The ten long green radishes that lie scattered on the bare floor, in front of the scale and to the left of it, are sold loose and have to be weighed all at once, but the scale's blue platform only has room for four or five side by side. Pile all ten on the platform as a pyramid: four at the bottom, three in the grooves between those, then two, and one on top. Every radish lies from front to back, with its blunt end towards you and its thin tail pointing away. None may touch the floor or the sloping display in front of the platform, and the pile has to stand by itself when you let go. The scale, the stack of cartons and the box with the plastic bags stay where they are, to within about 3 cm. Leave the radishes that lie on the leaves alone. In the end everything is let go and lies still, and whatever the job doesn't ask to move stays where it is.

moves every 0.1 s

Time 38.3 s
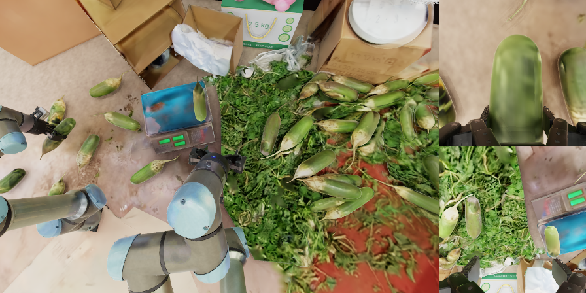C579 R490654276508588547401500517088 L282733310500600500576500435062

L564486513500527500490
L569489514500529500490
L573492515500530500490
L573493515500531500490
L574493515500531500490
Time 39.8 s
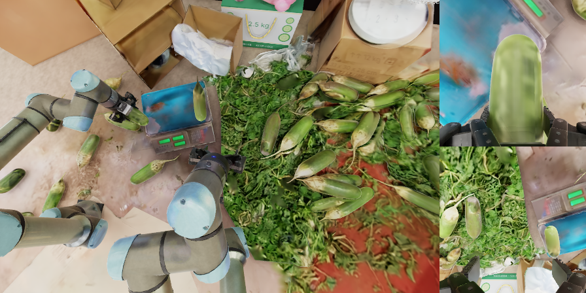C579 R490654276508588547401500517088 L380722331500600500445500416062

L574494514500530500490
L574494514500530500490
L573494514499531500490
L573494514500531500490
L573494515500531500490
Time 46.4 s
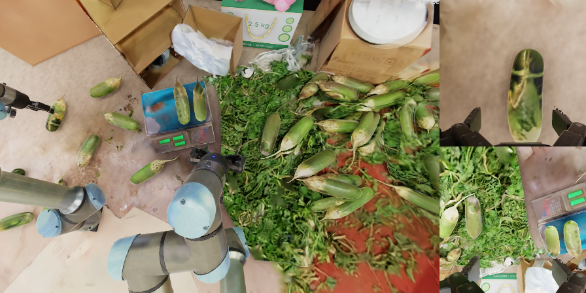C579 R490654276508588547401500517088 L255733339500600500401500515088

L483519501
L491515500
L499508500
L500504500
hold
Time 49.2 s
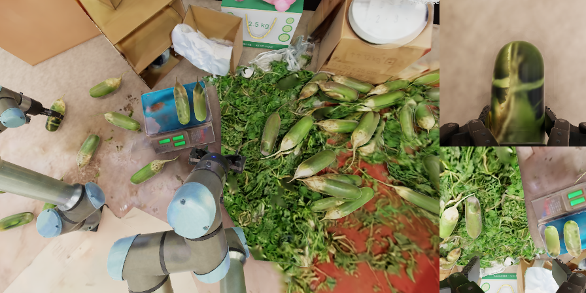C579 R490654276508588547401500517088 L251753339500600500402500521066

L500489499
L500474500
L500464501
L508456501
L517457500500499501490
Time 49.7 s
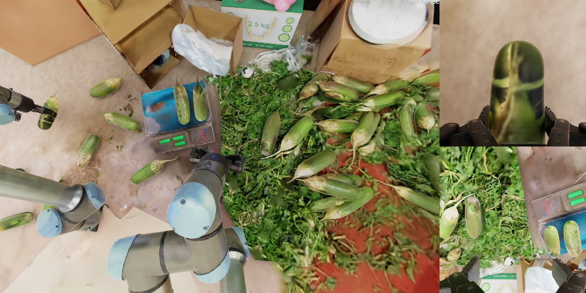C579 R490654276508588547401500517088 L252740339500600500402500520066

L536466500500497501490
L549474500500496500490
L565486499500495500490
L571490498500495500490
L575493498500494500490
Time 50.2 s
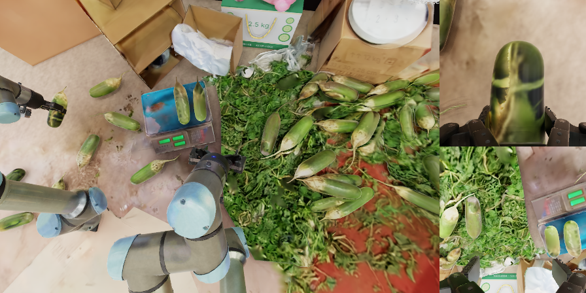C579 R490654276508588547401500517088 L278730338500600500401500513065

L573492498500494500490
L574493498500494500490
L574493498500494500490
L574493498500494500490
L574493498500494500490
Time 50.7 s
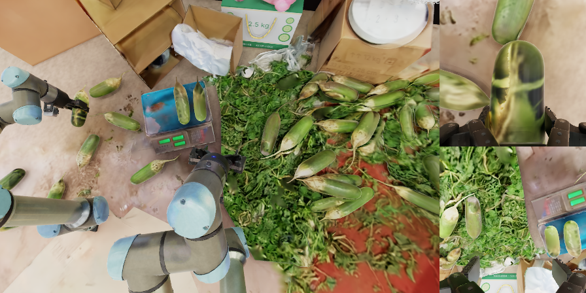C579 R490654276508588547401500517088 L311727338500600500400500504065

L575493497500494500490
L574492498500494500490
L574491499500494500490
L574492499500494500490
L574493498500494500490
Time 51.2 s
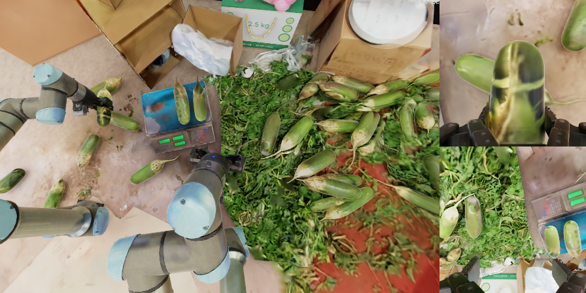C579 R490654276508588547401500517088 L345723337500600500400500494065

L574493498500494500490
L574493499500494500490
L574494499500494500490
L574494498500494500490
L574494498500494500490
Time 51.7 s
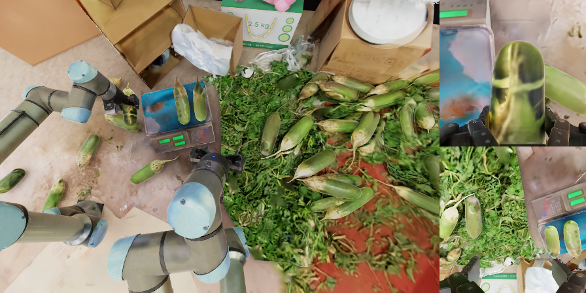C579 R490654276508588547401500517088 L379720336500600500401500485065

L574493498500494500490
L575493498500494500490
L567494498500495500490
L560496499500495500490
L541497499500497500490
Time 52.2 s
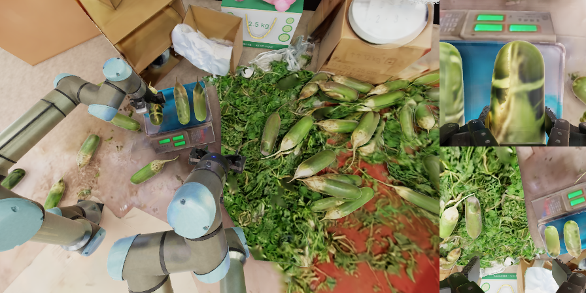C579 R490654276508588547401500517088 L409717336500600500403500476065

L529498500
L512500500
L506501500
hold
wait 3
L501506500
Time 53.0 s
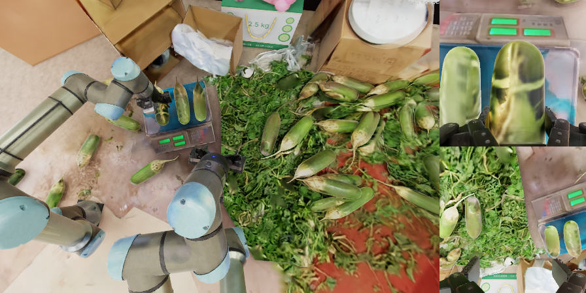C579 R490654276508588547401500517088 L414716336500600500403500476065

L501511500
L501522500
L501529500
L501530499
L500526499
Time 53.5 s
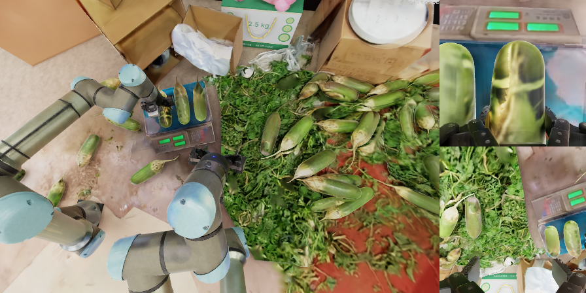C579 R490654276508588547401500517088 L414726336500600500403500476065

L500517500
L500511500
L500504501
L500502500
L500502500500499500514
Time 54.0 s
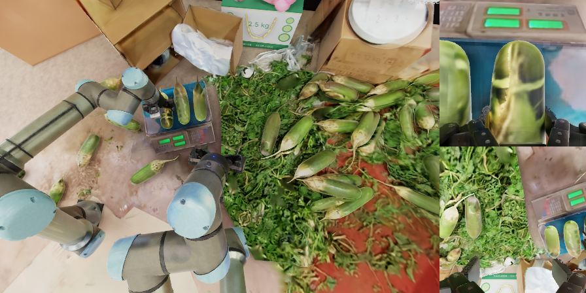C579 R490654276508588547401500517088 L415730336500600500403500476065

L500502500500499500507
L500502500500499500507
hold
hold
hold
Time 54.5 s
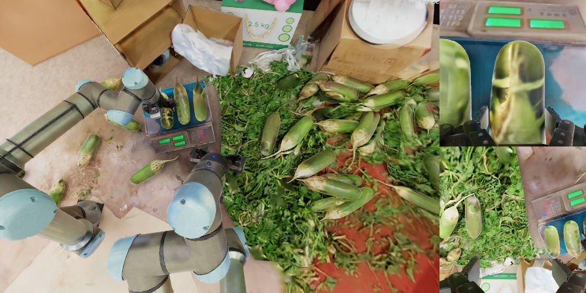C579 R490654276508588547401500517088 L415730336500600500403500475072

hold
L500495500
L500489500
L496476499
L493467498500501500500
L478467493500502500500
L466472488500503499500
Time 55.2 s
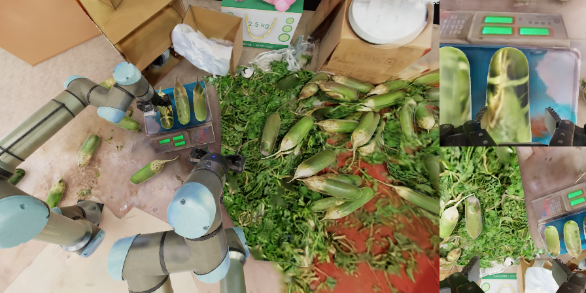C579 R490654276508588547401500517088 L410720334499600499403499476072

L446484481501504499515
L437493477500506500515
L430500475500506500515
L430501474500506500500
L430501474501506499500
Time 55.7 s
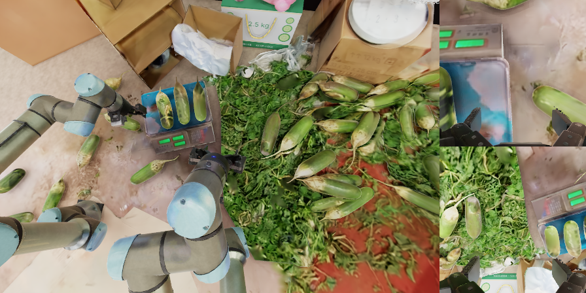C579 R490654276508588547401500517088 L381719323500600499401500485087

L430502474501506500500
L429501474500506500500
L429501474500506500500
L429501474500506500500
L430502474501506500500
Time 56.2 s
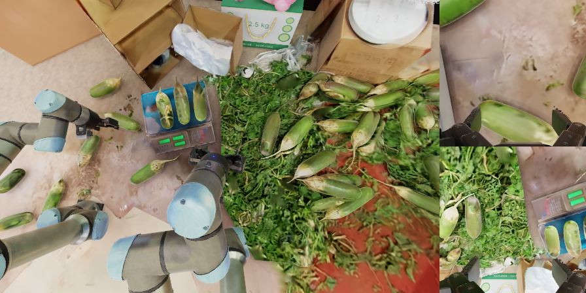C579 R490654276508588547401500517088 L349720310500600499400500494087

L430502474501506500500
L429502474500506500500
L429502474500505500500
L429503473500505500500
L430503473500506500500
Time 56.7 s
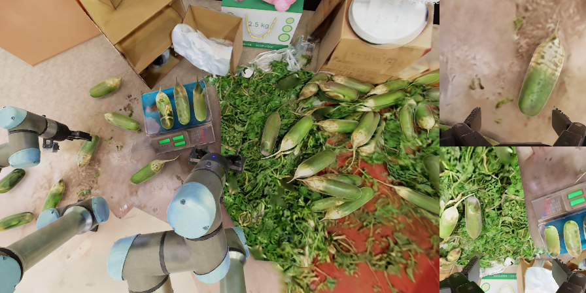C579 R490654276508588547401500517088 L317721298499600500400499503087

L430502473500506500500
L430502474500506500500
L429502473500506500500
L432503471500506500500
L436503468500506500500
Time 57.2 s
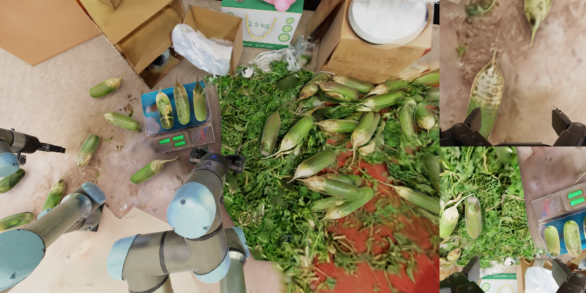C579 R490654276508588547401500517088 L285722285500600500401500513087

L449505458500506500500
L459506450500506500500
L473508438500506500500
L481508432500506500500
L487509426500506500500
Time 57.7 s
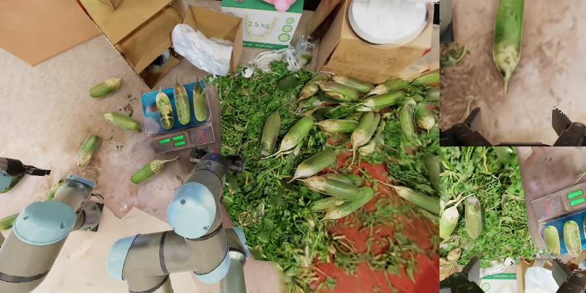C579 R490654276508588547401500517088 L270726259500600500403500523087

L488509426500506500500
L489512432500505500500
L490516438500505500500
L493521455500503500500
L495524467500503500500
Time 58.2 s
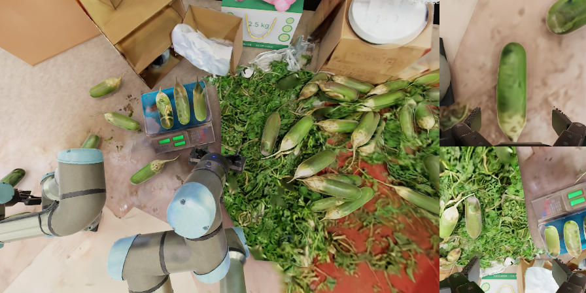C579 R490654276508588547401500517088 L266733232500600500405500530087

L498521485
L499516493
L500508500
L500503500
hold
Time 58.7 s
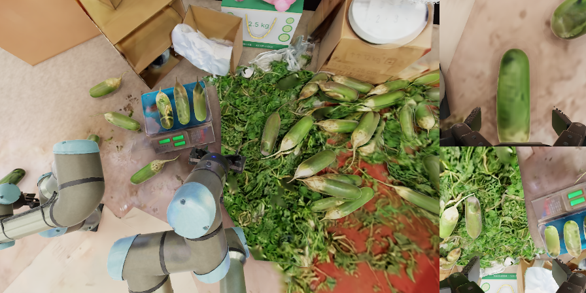C579 R490654276508588547401500517088 L265738229500600500405500531087

hold
L500505500
L501510500
L502522501
L502530501
L502533501
